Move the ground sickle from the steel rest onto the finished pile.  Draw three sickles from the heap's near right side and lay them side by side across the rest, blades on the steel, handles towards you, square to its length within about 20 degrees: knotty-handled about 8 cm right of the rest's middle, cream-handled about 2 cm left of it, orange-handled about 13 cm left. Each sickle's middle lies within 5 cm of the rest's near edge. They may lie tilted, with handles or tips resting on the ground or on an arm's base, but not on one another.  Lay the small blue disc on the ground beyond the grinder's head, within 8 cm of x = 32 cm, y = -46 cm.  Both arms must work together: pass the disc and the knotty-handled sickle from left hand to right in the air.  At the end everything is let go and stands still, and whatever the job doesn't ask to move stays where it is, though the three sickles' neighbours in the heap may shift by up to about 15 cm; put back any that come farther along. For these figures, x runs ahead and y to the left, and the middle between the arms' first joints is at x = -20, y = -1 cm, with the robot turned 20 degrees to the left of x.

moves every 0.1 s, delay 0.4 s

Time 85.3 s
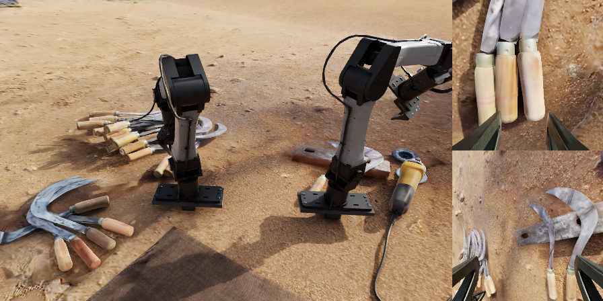C533 R627610487476574563561562450097 L457658485502599516598501480045

L494500509505503498500
L495499508505503498500
L495500508505502497500
L495500507504502497500
L498499507504502497500
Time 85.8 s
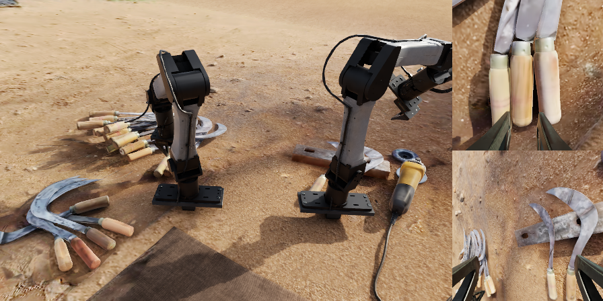C533 R627610487476574563561562450097 L452659486503599516598501478028

L500498507505502497500
L502497506505502497500
L503497505504502497500
L503497504504502497500
L503497504504501497500
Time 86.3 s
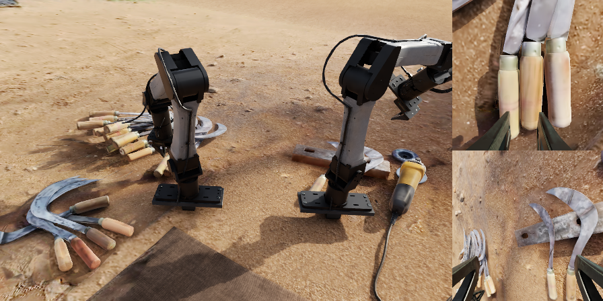C533 R627610487476574563561562450097 L450660487503599516597501478028

L503497504503501497500
L502498503503501498500
L501498502
L500498501
hold
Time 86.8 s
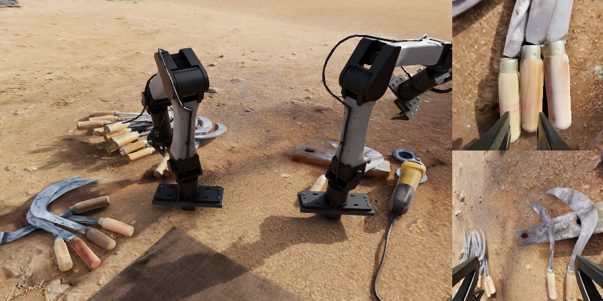C533 R627610487476574563561562450097 L450660488505598518597499477028

hold
hold
hold
hold
hold
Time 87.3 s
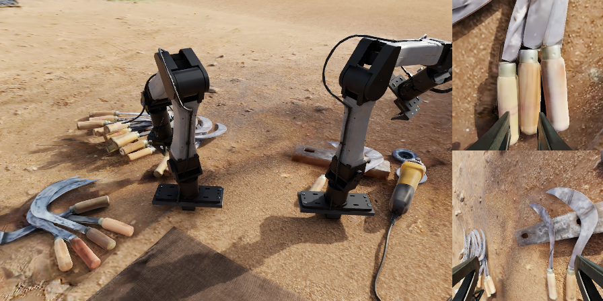C533 R627610487476574563561562450097 L450660488506598520597499476028

L502504502499499501500
L503507504499498501500
L505514508499497500500
L507520510498495500500
L507526507497495500500
L506527504497495500500
L502525500498495501500
L500524499498496501500
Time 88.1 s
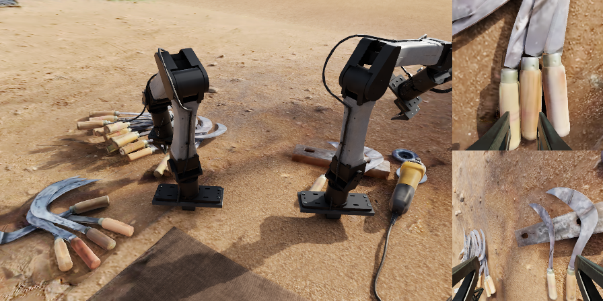C533 R627610487476574563561562450097 L451661492506597522597500476028

L500523497498497501500
L500524497498498501500
L500524496497498501500
L499525496497498502500
L499521495497498502500
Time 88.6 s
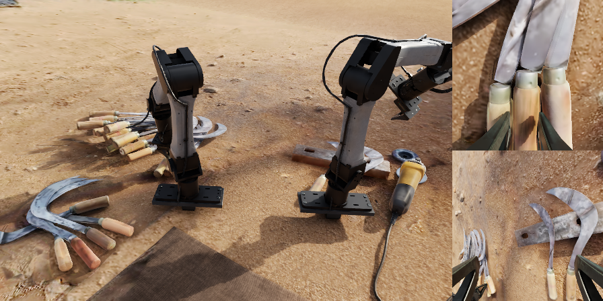C533 R627610487476574563561562450097 L452668494506597522598499480028

L499521495497499502500
L499521495497499502508
L499520495497499502508
L498518495497499503505
L498510496498499503500
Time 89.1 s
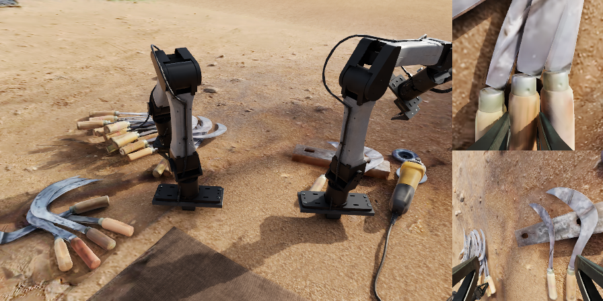C533 R627610487476574563561562450097 L453670494507597522598497480028

L499506496498499502500
L499504496
L500502496
L501502497
L501501497
